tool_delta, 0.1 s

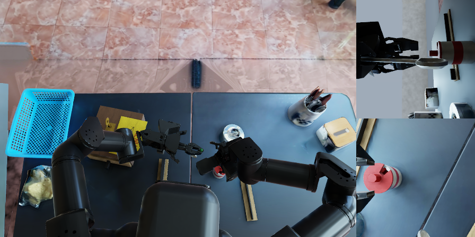R 191 1121 280, -1 100 0, -43 0 90, 35. L 92 1052 320, 97 9 -24, 25 -5 97, 5. Camera 1257, 1 92 40, 100 -1 0

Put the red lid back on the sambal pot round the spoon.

R500500504500500498501 L499500500500500501495
